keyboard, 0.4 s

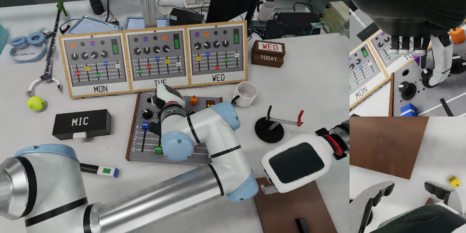R 307 629 89, 0 100 0, -93 0 -37, 49, tips 29 99 208, 31 161 208, 11 102 144, -14 105 142, -31 108 141. L -54 709 381, -38 93 1, 2 0 100, 46, tips -31 93 213, -34 151 215, -14 98 148, 10 103 143, 26 109 141. Camera 779, 0 89 46, 100 0 0

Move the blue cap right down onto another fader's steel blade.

R> z4 L> r18 z7
